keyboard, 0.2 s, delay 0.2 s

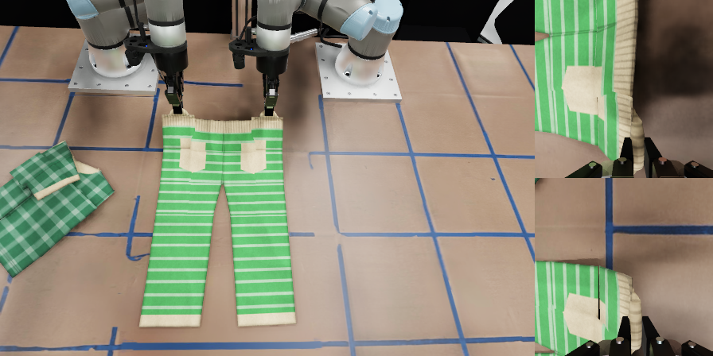R -180 715 609, 1 95 -31, -3 31 95, 12. L 53 713 614, 1 95 -32, -3 32 95, 12. Camera 810, 6 86 50, 100 -7 0

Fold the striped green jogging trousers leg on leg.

R> f4 w2 x11 L> f5 w2 x11
